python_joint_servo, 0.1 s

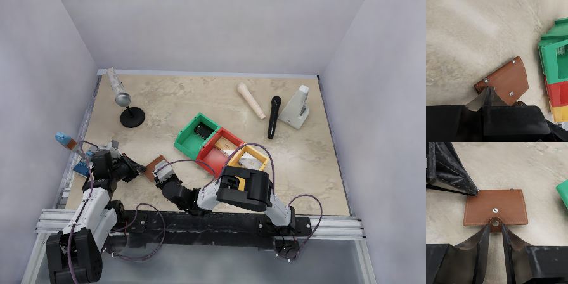R joints 79 120 53 49 38 8, 181 165 36, 73 63 -26, 66 -75 5, 19. L joints 10 45 9 -10 25 -35, 213 251 30, 70 -31 -65, 29 -71 64, 0. Camera -164 -41 950, 48 1 -88, 2 -100 1
right.servo_j([1.386, 2.099, 0.926, 0.847, 0.671, 0.138])
right.gripper.move(0.019)
left.servo_j([0.174, 0.785, 0.153, -0.175, 0.435, -0.612])
left.gripper.move(0.000)

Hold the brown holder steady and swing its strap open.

right.servo_j([1.374, 2.196, 0.910, 1.282, 0.674, -0.024])
right.gripper.move(0.005)
left.servo_j([0.170, 0.775, 0.160, -0.238, 0.427, -0.610])
